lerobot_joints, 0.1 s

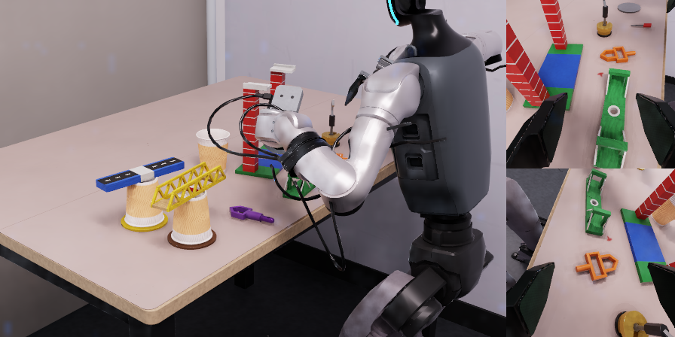R joints -11 -85 23 3 43 -42 63, 202 -168 109, 9 85 -52, 92 12 37, 81. L joints -5 53 13 -38 -35 39 -57, 220 83 112, 31 -86 -39, -94 -33 -2, 60. Camera -489 1169 564, 55 -75 -37, -80 -60 1
{"right_j1.pos": -11.1, "right_j2.pos": -84.7, "right_j3.pos": 22.8, "right_j4.pos": 3.3, "right_j5.pos": 42.6, "right_j6.pos": -41.9, "right_j7.pos": 62.9, "right_grip.pos": 99, "left_j1.pos": -4.7, "left_j2.pos": 53.0, "left_j3.pos": 13.1, "left_j4.pos": -37.6, "left_j5.pos": -34.7, "left_j6.pos": 39.1, "left_j7.pos": -56.7, "left_grip.pos": 74}

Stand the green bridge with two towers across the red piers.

{"right_j1.pos": -11.1, "right_j2.pos": -84.7, "right_j3.pos": 22.8, "right_j4.pos": 3.3, "right_j5.pos": 42.6, "right_j6.pos": -41.9, "right_j7.pos": 62.9, "right_grip.pos": 99, "left_j1.pos": -4.6, "left_j2.pos": 50.6, "left_j3.pos": 0.7, "left_j4.pos": -23.1, "left_j5.pos": -23.4, "left_j6.pos": 20.1, "left_j7.pos": -65.6, "left_grip.pos": 75}
